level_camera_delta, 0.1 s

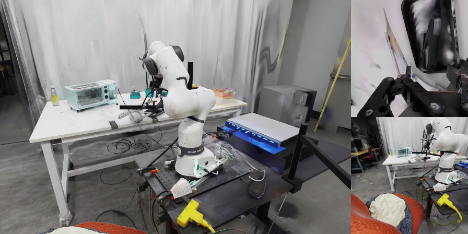R -177 417 1597, -27 95 17, 65 31 -69, 66. Camera 592, 0 36 93, 100 0 0

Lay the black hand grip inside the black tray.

R508460481498503493501
